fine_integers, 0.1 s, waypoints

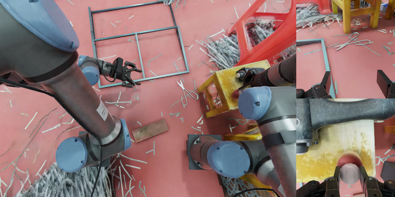R 258 -388 343, 0 0 -100, -99 -17 0, 31. L 384 62 153, -5 -89 -46, -100 5 0, 72. Camera 77 5 945, 23 1 -97, 3 -100 0
25795,-38782,34287,-24009,20240,92,3108,38415,6179,15347,15060,-15838,9137,7178

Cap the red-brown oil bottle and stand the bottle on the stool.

25824,-38780,34090,-24022,20242,82,3,38418,6178,15349,15071,-15830,9165,7208
